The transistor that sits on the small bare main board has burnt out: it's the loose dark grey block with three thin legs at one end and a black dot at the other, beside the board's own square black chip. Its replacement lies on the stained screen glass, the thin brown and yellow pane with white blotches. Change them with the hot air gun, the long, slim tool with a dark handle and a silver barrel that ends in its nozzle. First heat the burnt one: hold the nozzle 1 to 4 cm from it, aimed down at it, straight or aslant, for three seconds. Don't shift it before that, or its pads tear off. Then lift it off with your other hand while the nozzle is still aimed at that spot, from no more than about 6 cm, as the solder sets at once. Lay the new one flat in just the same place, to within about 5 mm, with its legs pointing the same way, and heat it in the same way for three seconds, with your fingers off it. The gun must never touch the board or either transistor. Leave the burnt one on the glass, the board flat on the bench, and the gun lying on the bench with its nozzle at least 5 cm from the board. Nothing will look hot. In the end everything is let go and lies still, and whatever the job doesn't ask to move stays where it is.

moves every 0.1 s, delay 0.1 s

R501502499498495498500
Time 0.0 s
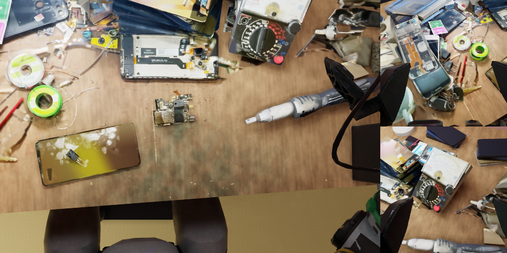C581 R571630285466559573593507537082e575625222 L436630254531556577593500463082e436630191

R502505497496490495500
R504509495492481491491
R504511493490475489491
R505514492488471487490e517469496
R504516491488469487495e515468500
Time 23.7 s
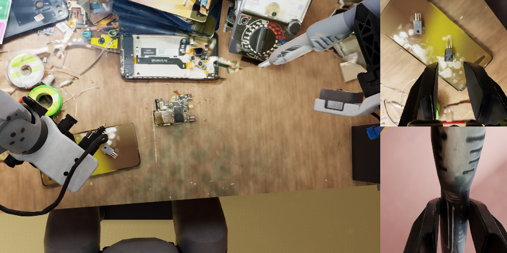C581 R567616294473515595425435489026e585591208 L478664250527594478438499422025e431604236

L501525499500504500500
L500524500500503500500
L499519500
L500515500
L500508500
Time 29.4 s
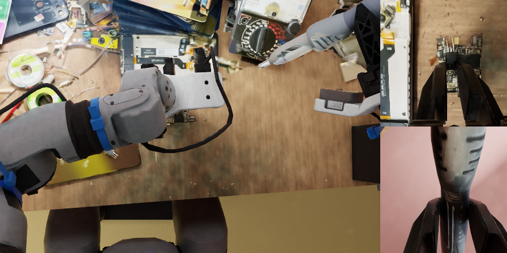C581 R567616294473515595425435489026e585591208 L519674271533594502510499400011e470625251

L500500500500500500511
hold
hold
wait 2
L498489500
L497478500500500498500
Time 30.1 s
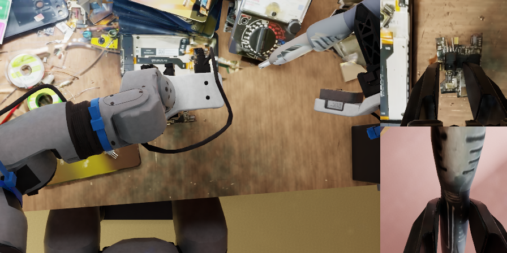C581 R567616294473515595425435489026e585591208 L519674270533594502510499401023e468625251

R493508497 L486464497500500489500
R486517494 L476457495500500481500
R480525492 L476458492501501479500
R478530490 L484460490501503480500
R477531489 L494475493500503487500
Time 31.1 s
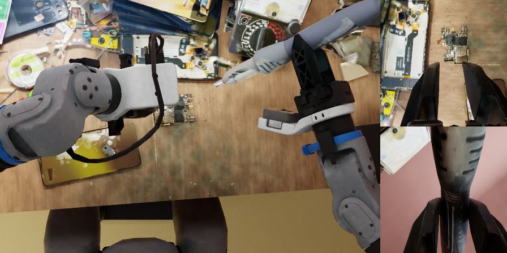C581 R554634288475514596426434490026e584609207 L509655270556583506510500401023e450623247

R480521491
R484515492
R490508495
R492503497
R494500498
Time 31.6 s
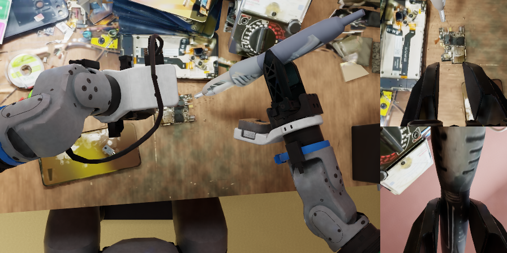C581 R548641286474515596425435490026e581617206 L509655269556582505510499401023e450623247

R494499498
R494500497
R494499497
R495499498
R497500498
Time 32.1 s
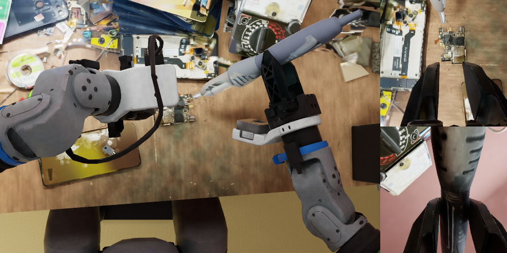C581 R548641286474515595425435489026e581617206 L509655269556582505510499401023e450623247

hold
hold
hold
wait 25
R508492503499501501490
R515484505
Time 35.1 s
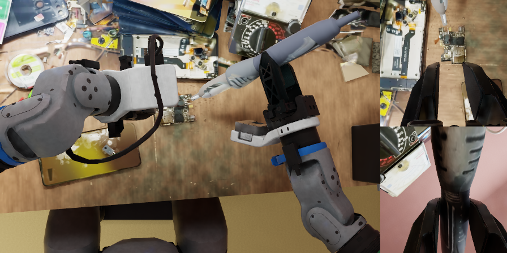C581 R547641285473515595425435489026e581616206 L509655269556582505510499401023e450623247

R522490503489505503490
R523500500481509505490
R523511496474512507490
R522516494472514508490
R522519492470515507490
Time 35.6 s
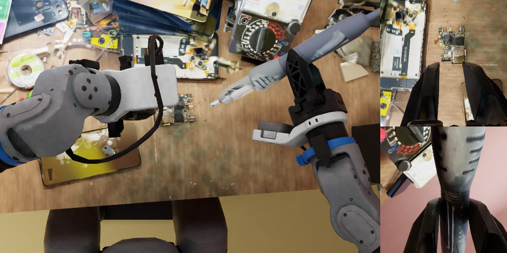C581 R557641285483536592428432513026e585605207 L509655269556582505510499401023e450623247

R522520492470515507490
R522520491470515507490
R522519492470515507490
R524519491469515507490
R524519490469515507490
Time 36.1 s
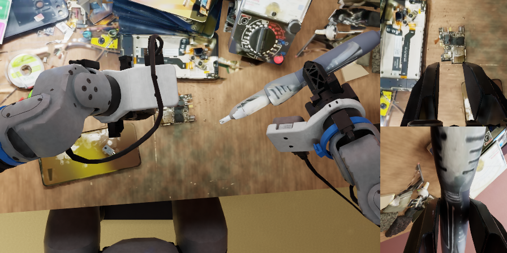C581 R566649281496572569441442557026e585598211 L509655269556582505510499401023e450623247

R526521488468515506490
R525521487468516506490
R526523487469516506490
R526524486469516506490
R523528487473513505490
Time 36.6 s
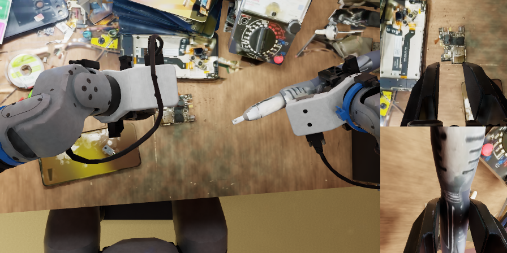C581 R574658278500595531460472587026e584603220 L509655269556582505510499401023e450623247

R522531488476511504490
R518531489481509503490
R518529492485508502490
R515521494491506500490
R511514496495503500490
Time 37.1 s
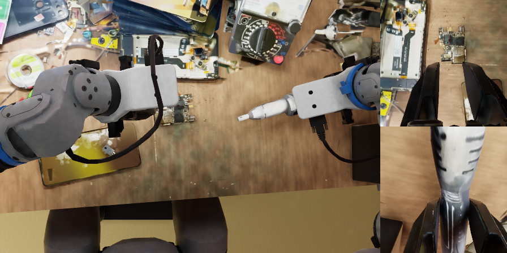C581 R580672274497600501475498597026e579612230 L509655269556582505510499401023e450623247

R507505498
R504501501
hold
hold
hold
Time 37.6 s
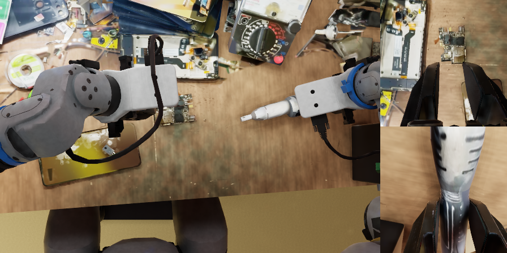C581 R582674273497600498476501597026e577613232 L509655269556582505510499401023e450623247

hold
R500501499500501500525
R500501499500501500525
R500500499499500500520
hold
hold
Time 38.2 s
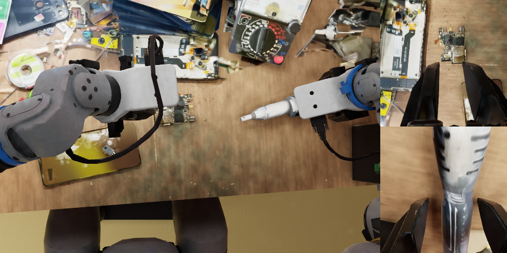C581 R582675273498600498476502597050e577613232 L509655269556582505510499401023e450623247

hold
hold
R500489500
R501479500
R499469501
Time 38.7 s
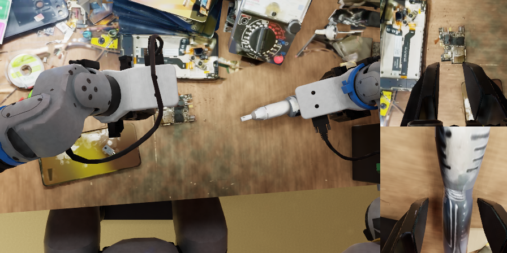C581 R582674273498600497476502597050e577613232 L509655269556582505510499401023e450623247

R499464501
R499464501
R498467501
R498479502
R498490502e502491499
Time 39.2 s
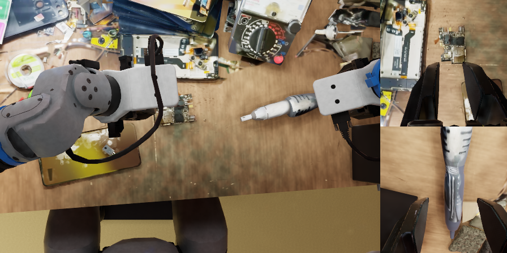C581 R583659273498600497475502597050e580606230 L509655269556582505510499401023e450623247

R499497502e501494500
hold
hold
hold
R501499501
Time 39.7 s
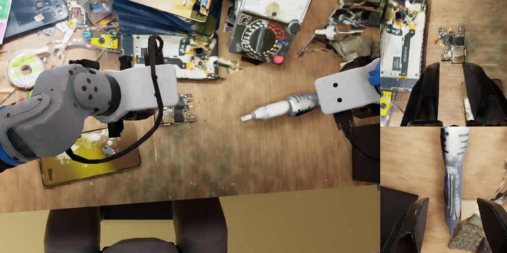C581 R582658273497600497475502597050e581604230 L509655269556582505510499401023e450623247

hold
hold
hold
hold
hold
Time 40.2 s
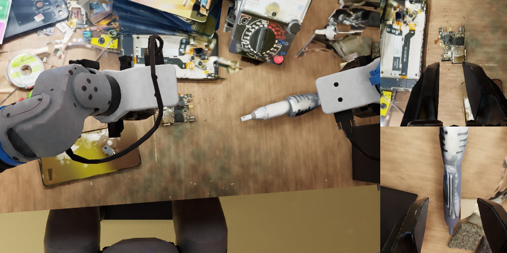C581 R583657273498600497476502597050e581604230 L509655269556582505510499401023e450623247

hold
hold
hold
hold
hold
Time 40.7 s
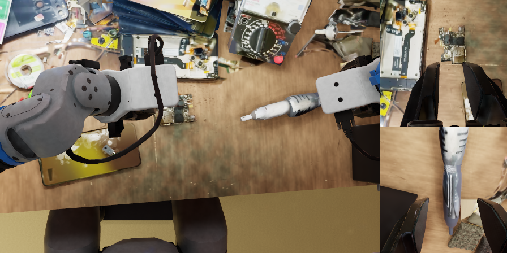C581 R583657273498600497476502597050e581604230 L509655269556582505510499401023e450623247

done
